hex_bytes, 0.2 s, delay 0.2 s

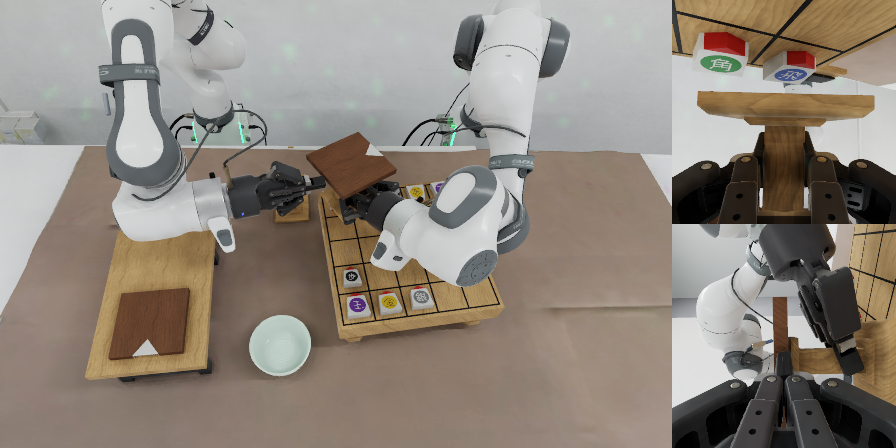R -23 602 531, 96 2 28, -2 100 1, 1. L 37 672 578, -52 38 76, -82 0 -57, 27. Camera 873, 1 81 59, 100 -2 0

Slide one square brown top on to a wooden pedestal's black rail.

7F880080D800800800FEC83274A6CD70F7F4794FEC
